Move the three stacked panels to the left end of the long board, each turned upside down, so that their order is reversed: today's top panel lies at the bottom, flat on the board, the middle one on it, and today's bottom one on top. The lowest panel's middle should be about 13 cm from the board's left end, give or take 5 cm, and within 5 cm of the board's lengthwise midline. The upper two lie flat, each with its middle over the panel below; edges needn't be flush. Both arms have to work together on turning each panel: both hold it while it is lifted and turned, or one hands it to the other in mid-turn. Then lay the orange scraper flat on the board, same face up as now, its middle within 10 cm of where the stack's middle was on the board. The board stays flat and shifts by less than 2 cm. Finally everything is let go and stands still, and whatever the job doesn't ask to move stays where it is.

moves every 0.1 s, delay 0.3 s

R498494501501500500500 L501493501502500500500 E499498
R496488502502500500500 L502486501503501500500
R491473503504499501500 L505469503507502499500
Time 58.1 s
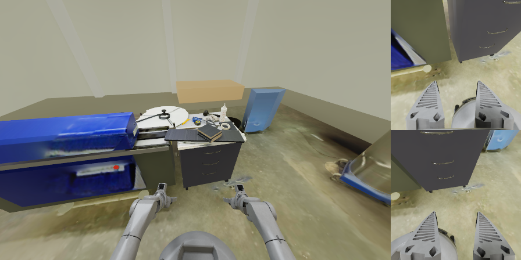C534 R567712346505587549600494500119e553607227 L451713348500586550600502496119e437606229 E500533

R487461504506499501500 L507456503510503499500
R483449505509499501500 L509443503513503498500
R481443505510499501500 L511435503515504498500
R482441505510499501500 L511432503516504498500
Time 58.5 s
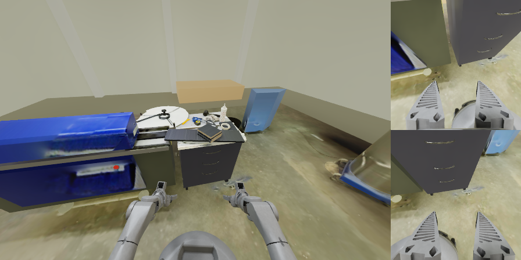C534 R563699349504583556600495500119e552606222 L452698350503580560600501494119e435604221 E500533

R482440506510499501500 L511433503516504498500
R482440506510499501500 L511433503515504498500
R482440506509499501500 L510433503515504498500
R482440507509499501500 L511432504516504498500
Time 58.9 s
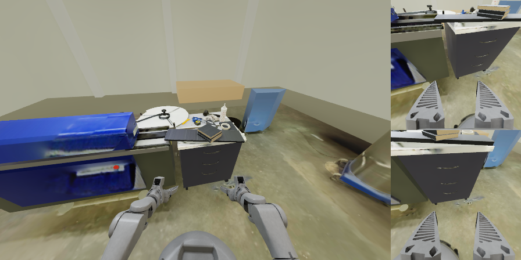C534 R557677352502575566600496501119e550604215 L456674352508567574599500490119e433600209 E500533

R483439508510499502500 L511432504516504499500
R485445507509499502500 L510438503514503499500
R487452505508500501500 L508445503512503499500
R491467503506500500500 L505462502508502499500
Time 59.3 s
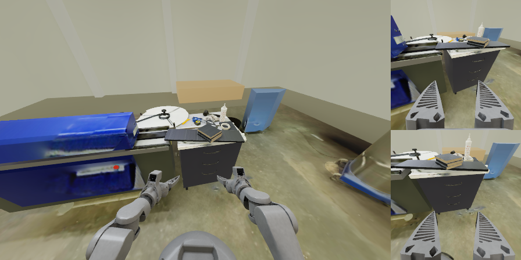C534 R548650356499564577600498503119e548601209 L461643354514547587599500484119e431594198 E500533

R494479502504500500500 L504475501506502499500
R498490501 L502489500503501499500
R500496500 L501496500
hold
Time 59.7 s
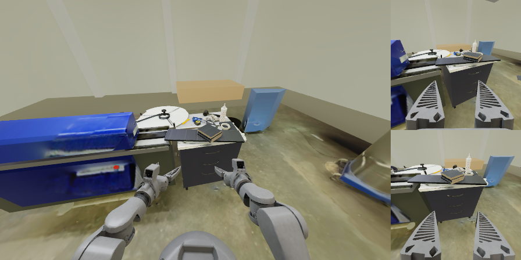C534 R545638357499558581600499503119e547600208 L463630355517537591598501481119e430591194 E500533

hold
hold
hold
hold
B505501500
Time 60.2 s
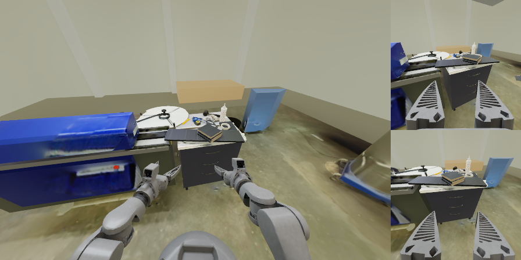C534 R545637357499558582600498503119e547600208 L463629355517536592598500481119e429590195 E500533

B510502500
B514503500
B518504500
B520504500
B521504500
B522505500
B522505500
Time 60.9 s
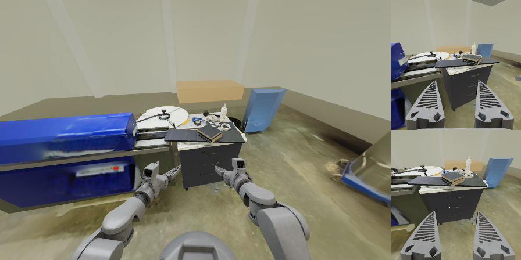C535 R545641356499558582600498503119e547604206 L463633354518536592598500481119e429594193 E500533

B522505500
B522505500
B522505500
B522505500
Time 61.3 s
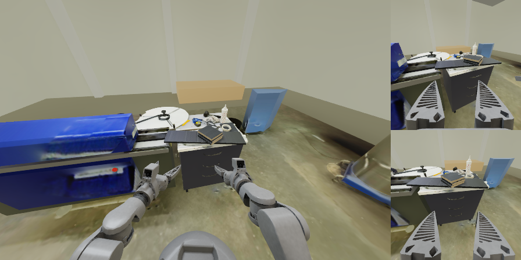C535 R543640358499558582600498503119e545603207 L461632355518536592598500481119e428593194 E500533

B522505500
B522505500
B521505500
B521505500
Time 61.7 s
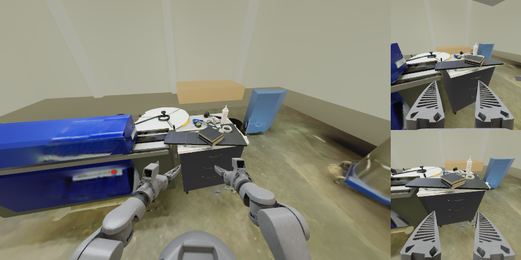C535 R543642359499558582600498502119e545605208 L461634356518536592598500481119e428595195 E500533

B521505500
B522505500
B522505500
B522505500
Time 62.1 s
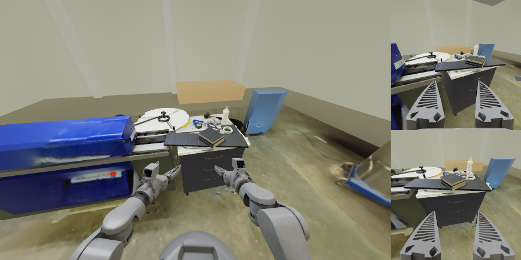C534 R544638359499558582600498503119e546601209 L462629357518536592598500481119e429591195 E500533

B522505500
B522505500
B522505500
B522505500
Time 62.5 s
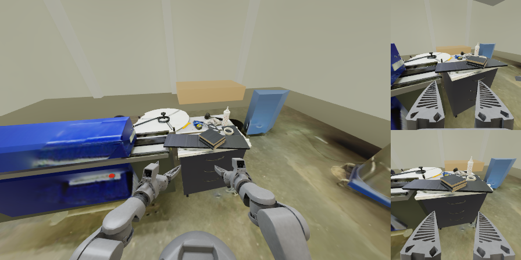C535 R545638359499558582600498502119e547600208 L463629357518536591598500481119e429591196 E500533

B521505500
B521505500
B521505500
B521504500
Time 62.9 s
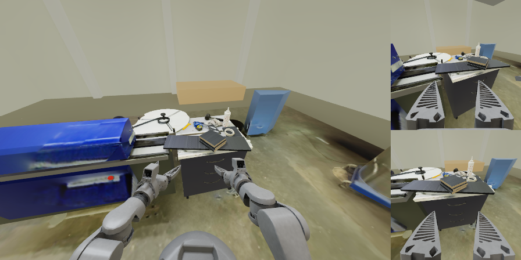C534 R543638362499558582600498503119e545601212 L461630360517536592598500481119e428591199 E500533

B522504500
B522504500
B522505500
B522505500
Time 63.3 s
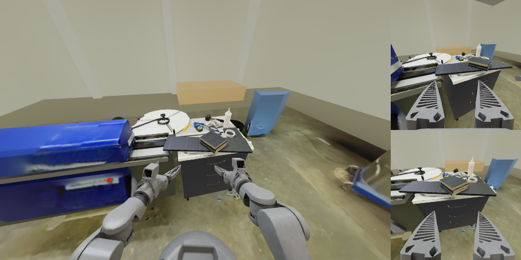C535 R540638358499558582600498502119e541601208 L458630356518536591598500480119e423591196 E500533

B522505500
B522505500
B522505500
B522505500
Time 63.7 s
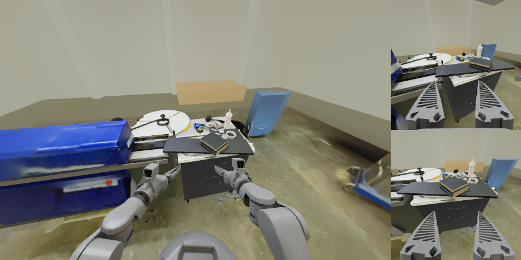C535 R544640357499558582600498503119e546603207 L462631355517536592598500481119e429593193 E500533

B521505500
B521505500
B521505500
B522505500
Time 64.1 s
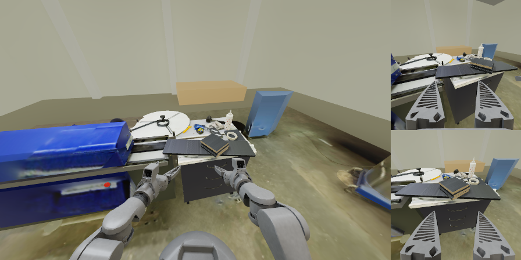C534 R545637359499558582600498502119e546599209 L463628358518536591598500480119e429590197 E500533

B522505500
B522505500
B522505500
B522505500
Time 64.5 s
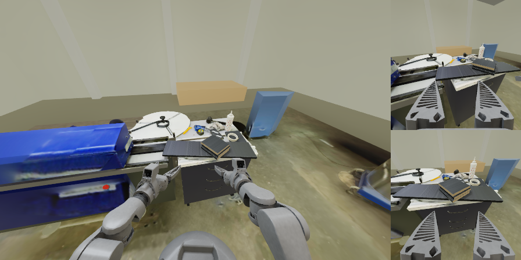C534 R545638359499558582600498502119e547601209 L463630357518536592598500481119e429591196 E500533

B522505500
B522505500
B521505500
B521505500
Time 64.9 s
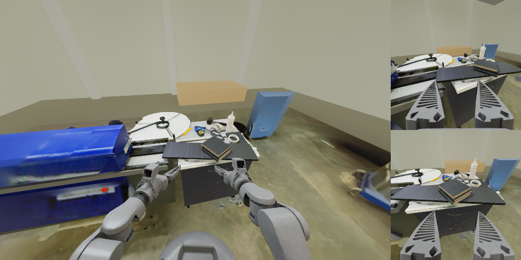C535 R548642358499558582600498502119e548605208 L466633357518536591598500480119e431595196 E500533

B521505500
B521505500
B522505500
B522505500
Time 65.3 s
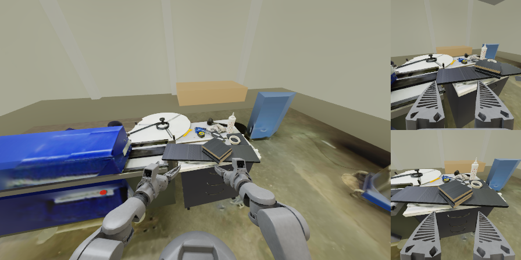C535 R545639359500558582600498502119e546602209 L463631358518536591598500480119e428592197 E500533

B522505500
B522505500
B517504500
B512503500
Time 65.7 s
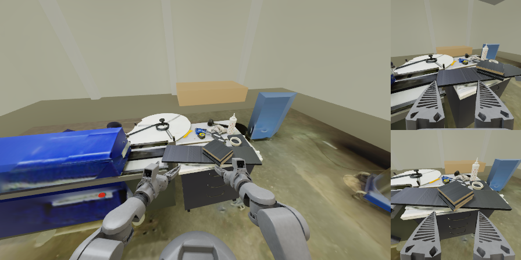C534 R544637356499558582600498502119e545600206 L462629354518536592598500481119e428590193 E500533

B507502500
hold
hold
hold
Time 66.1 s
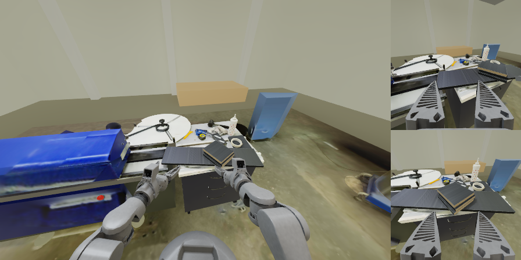C535 R547640356498558582600498503119e550603206 L465632353517536592598500482119e433593191 E500533

hold
R498500508499499500500
R496499515499498500500
R492498534498494500486
R490498549497492500486
R489493564497491499479
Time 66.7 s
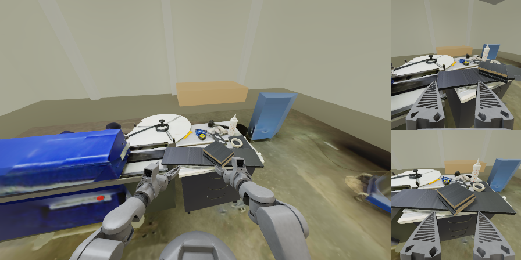C535 R546640359496559581600498506115e552606215 L465632353517536592598500482119e433593191 E500533

R486491570497490499487
R487490574497489499480
R488490574497489499487
R492489569497491499482
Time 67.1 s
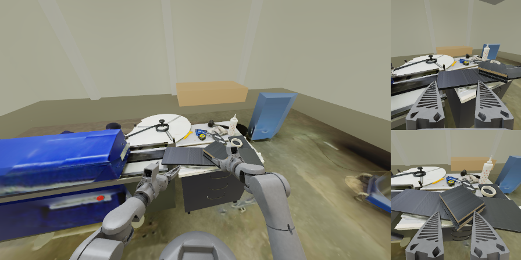C535 R540641382486564576598499520085e556608242 L465632353517536592598500482119e433593191 E500533

R491489563498492499490
R491490545499494499492
R495491530500496500500
R496495514
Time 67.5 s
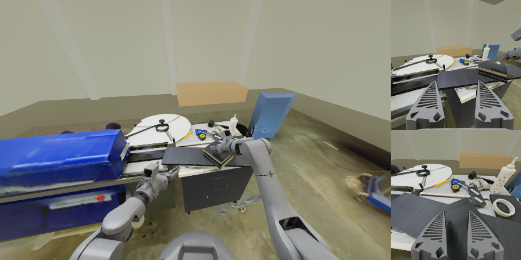C535 R536639406478567570595498532063e562604268 L465632353517536592598500482119e433593191 E500533

R498497505
R497499500
R497500500
R497500500
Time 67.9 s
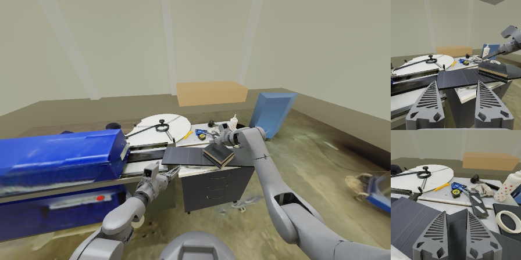C535 R536637411476567570594498534061e564600276 L465632353517536592598500482119e433593191 E500533

R497500500
hold
hold
hold
hold
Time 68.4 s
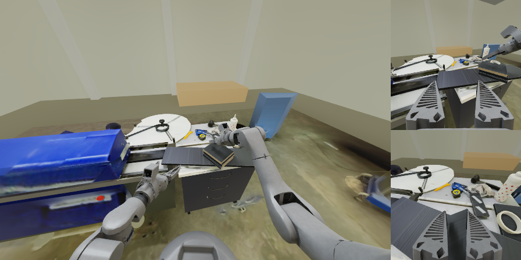C535 R536637411476567570594499534061e564600277 L465632353517536592598500482119e433593191 E500533

R498501504499498499500
R496503508498497499500
R492504519496494498500
R488506527495492497500
R491505530495492497500
R493505528495493497500
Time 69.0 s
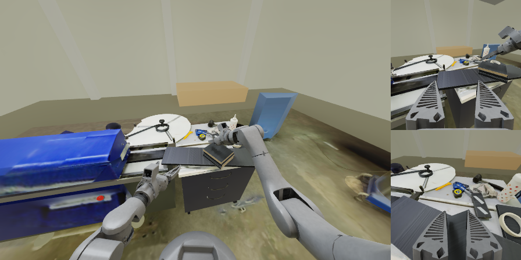C535 R532640414472570565592499540061e565596282 L466632353517536592598500482119e433593191 E500533

R497510519494496496500
R500513512494499496500
R499513506495500497500
R499510504496500497500
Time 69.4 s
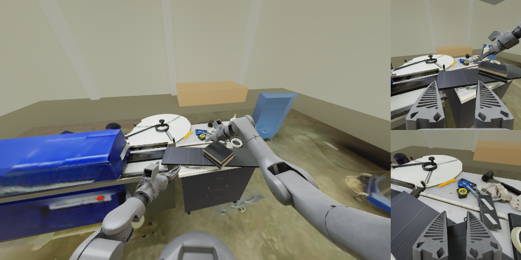C535 R529646423470578555587499549061e564584296 L465632353517536592598500482119e433593191 E500533

R503505498
R507501493
R514502488
R519504485
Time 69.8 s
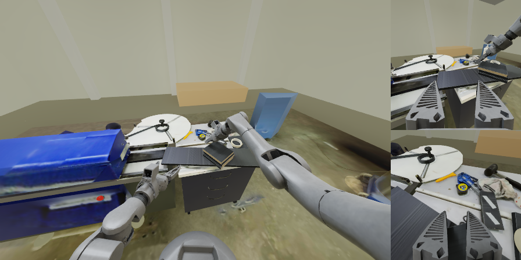C535 R529649423472581551587499549061e563580299 L465632353517536592598500482119e433593191 E500533

R521503486
R521504485
R521505484
R520505483499502500500
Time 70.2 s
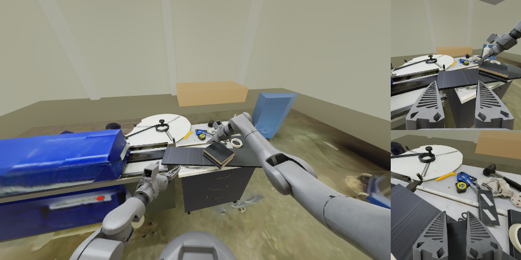C535 R534649419472581552587498550061e567583297 L465632353517536592598500482119e433593191 E500533

R519505482499504500500
R518505481499504500500
R516504482498504500500
R515504484498504499500
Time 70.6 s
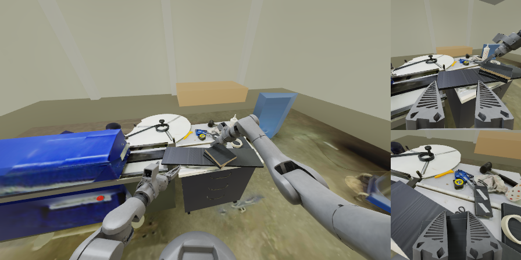C535 R541648413473581553588498548061e572588292 L465632353517536592598500482119e433593191 E500533

R510499491501502500500
R506494496504501502500e510509488
R504486499507501504500
R505480500510501505500
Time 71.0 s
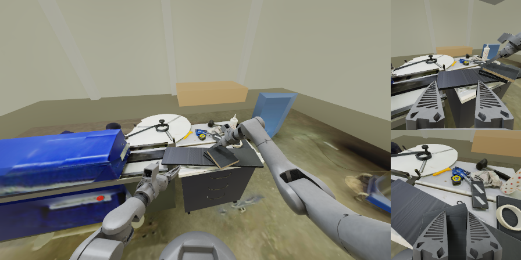C535 R544648409475581553589498545061e575592287 L465632353517536592598500482119e433593191 E500533

R505483495508502509500
R507489489505502512500
R511497480501503517500
R514501473498503521500
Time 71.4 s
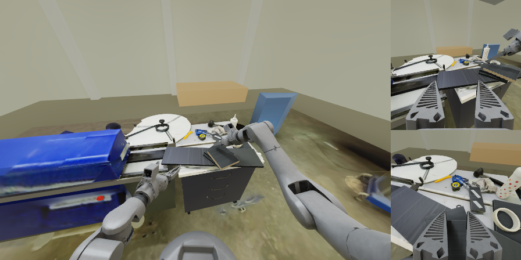C535 R545640409469571563590501544061e578596280 L465632353517536592598500482119e433593191 E500533

R518505465496504527493
R521505460495505532493
R522508455494506535494
R522508453494505536500e510510462
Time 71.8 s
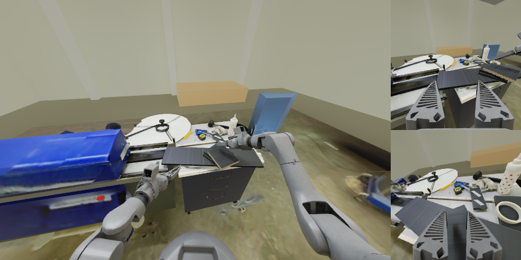C535 R550636400451558565587528540057e582602269 L465632353517536592598500482119e433593191 E500533

R523508454494505537495e510507466
R528508455493506536500
R526507457493506534500
R522506460494505532500
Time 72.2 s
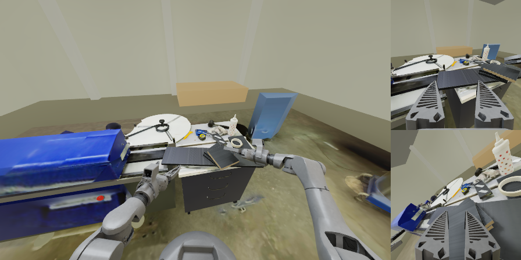C535 R558634383431530566563571533049e585606256 L465632353517536592598500482119e433593191 E500533

R518507468495505527500
R516509475494504522500
R511517484491503517495
R509525490488502513495e510496504
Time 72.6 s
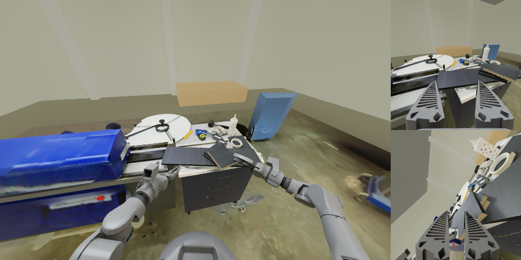C535 R568635367428500570523594524047e587607250 L466632353517536592598500482119e433593191 E500533

R505526496488501510500e512495509
R504532498487500507500
R503524501490500505500
R501515501493500503500
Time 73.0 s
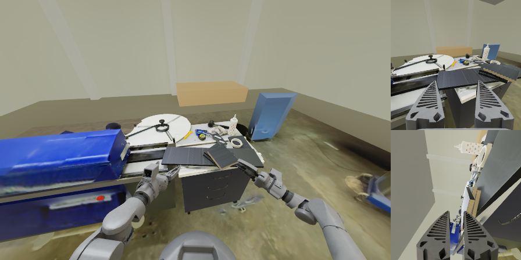C535 R570643364430497571507599511042e588606250 L466632353517536592598500482119e433593191 E500533

R500507500496499501500
R499504499
hold
hold
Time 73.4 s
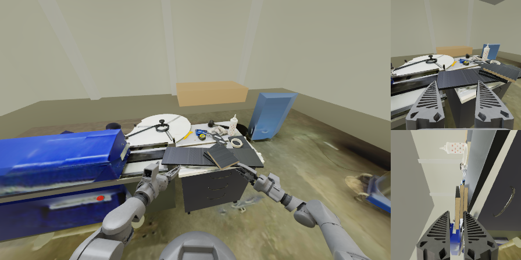C535 R571649364430501571502600501042e590604255 L466632353517536592598500482119e433593191 E500533

R499502499
hold
hold
hold
hold
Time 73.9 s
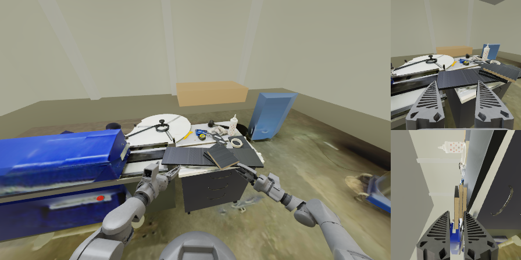C535 R571650364430501571502600500042e590604255 L466632353517536592598500482119e433593191 E500533

R496500503500500500495
R492499507500500500495
R486499512500500500494
R484497517
R484496519
R484496520
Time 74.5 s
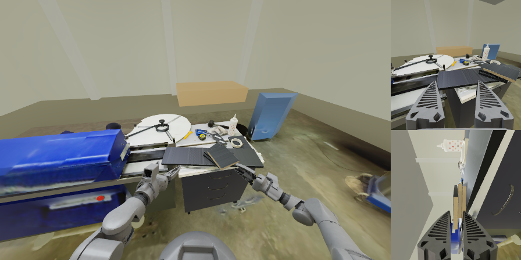C535 R567651366429502571502600499034e588604257 L466632353517536592598500482119e433593191 E500533

R487497517e496499505
R489498513e498500503
R498501507500501500467
R501499504501501500467
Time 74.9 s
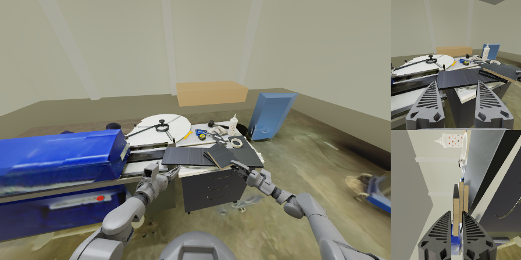C535 R560649373429501571501600500033e586604260 L466632353517536592598500482119e433593191 E500533

R500499502501501500480
R500499501500501500480
R500499501500500500480
hold
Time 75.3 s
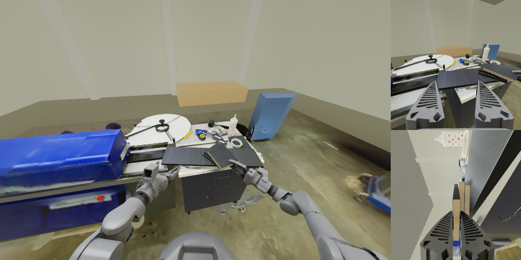C535 R560650374430501571502600500021e586604260 L466632353517536592598500482119e433593191 E500533

R501492501 L503500501
R501486501 L505500501501500500500
R500477500 L511499502503500501500
R497473499500501500490 L516498503505500501500
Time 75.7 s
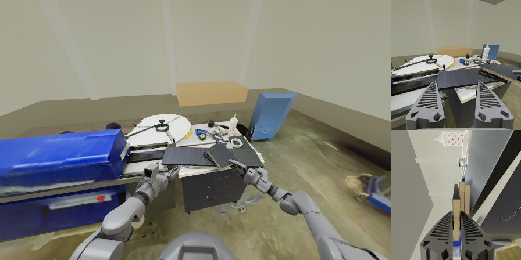C535 R560648374430502571502600500021e585605259 L466632353517536592598500482119e434593191 E500533

R490474499501501494490e493509472 L523497504507499500500
R483478498501501489490e490509469 L527497505508499500500
R476484499502501481490 L533496506510499501500
R471483501503502476490 L537495508512499501500
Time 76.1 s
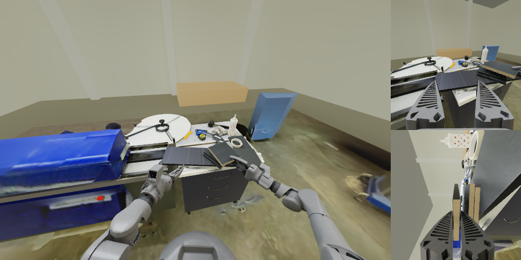C535 R558638376431505572508600500021e581607252 L474631354516529594598502482119e436595192 E500533

R462477503504503471490 L539495509512499501500
R459474504505504468490e465505470 L538495509511499501500
R455471505506504466490e470502475 L534494510510499500489
R459472505505505465490 L530495511509498500489
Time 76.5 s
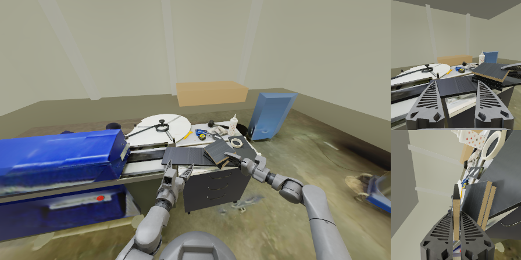C535 R548634377438526574540592501021e573610243 L487630355515517597599506484119e440598196 E500533

R461470506505505465490 L524495512507497500482
R460467508506504466490 L520496512505496500488
R463468509506504468490e473495518 L516496511504496500480
R466469509506504469490e469492522 L514497510504496500487
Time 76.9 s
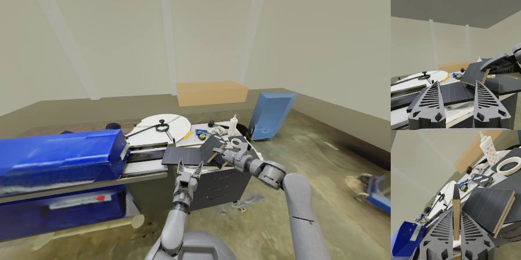C535 R529626378462549578580560501021e559610238 L500629359512506599599508487101e446602203 E500533

R474474509505503475490 L513497510503496500480
R477478508503502481490 L514497510503497500487
R487487506502502487490e472489509 L513496510503497500480
R490490504502501492490e475490502 L513496510503496500487
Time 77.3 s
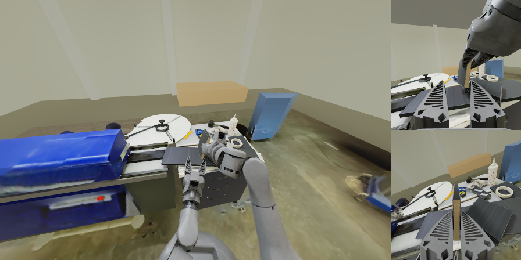C535 R513617381490556583598518500021e546607244 L506629363506501600599509494068e453606210 E500533

R493496500500501497490 L511496508503497499488
R495499499 L508497506e499505516
L504497503e495503510
hold
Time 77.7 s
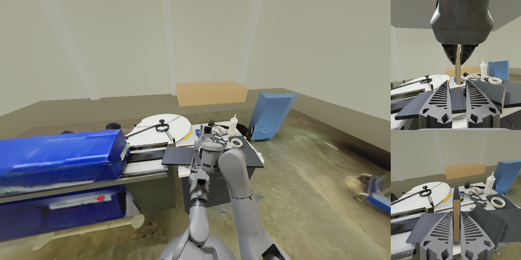C535 R510614382497555583600508498021e539605247 L510628365501498600600509499047e457607215 E500533

R501498500
hold
hold
hold
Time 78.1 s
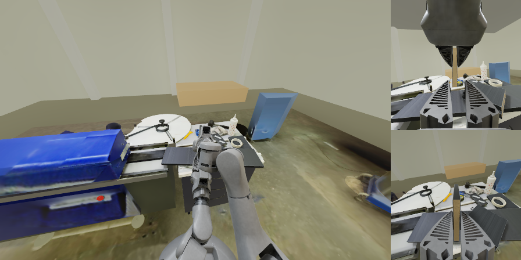C535 R510614382498555583600508498021e538604247 L511627366502497600600509499045e457608217 E500533

hold
L499500503499500500500
L497498507498500501500
L496495514498499500500
L494494520498499500500
Re492497494 L497495524499500500493e497505520
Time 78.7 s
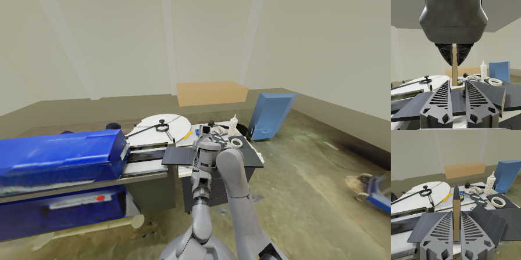C535 R510614382498555583600507498021e537604247 L511628367502499600600509498045e457608218 E500533

Re491496493 L498496526500500500493e495505526
R496503498 L500497521501500500494
R501502500 L500498516
R502502501 L499498509500500500463
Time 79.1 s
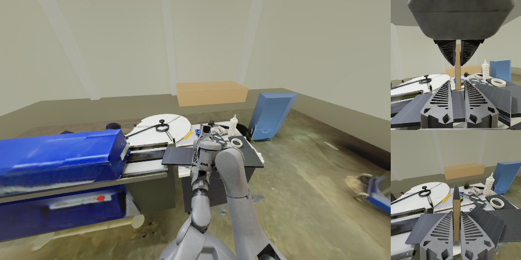C535 R510613382498555583600507498021e536603246 L509627375501501600600509499038e457609223 E500533

R502501501 L499497504500500500464
L500498501500500500480e495501504
Re495498496 L500498500500500500480e495501504
Re495498496 L500498501501500500480
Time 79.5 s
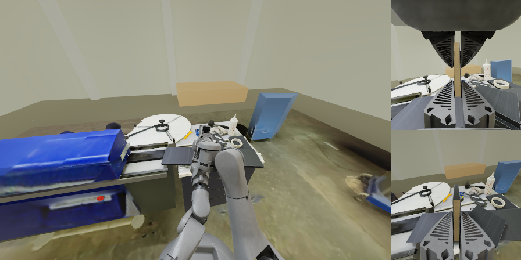C535 R510613382498555584600507498021e535603245 L509627379501501600600509499021e457610228 E500533

L501498500
R500500499500499500521 L500498500
R500500499500499500520 L500498500
R500501500500500500519
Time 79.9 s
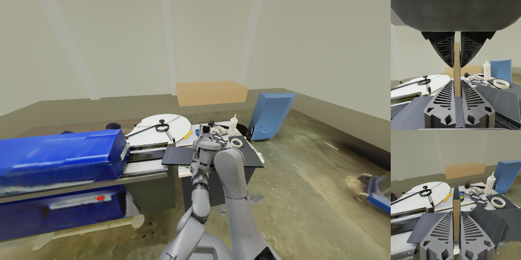C535 R510613383498555583600507498021e534603245 L509627379501501600600509499021e456610228 E500533

R502502500
R501498495
R500494490 Le494501504
R500488478500500499511 Le494501504
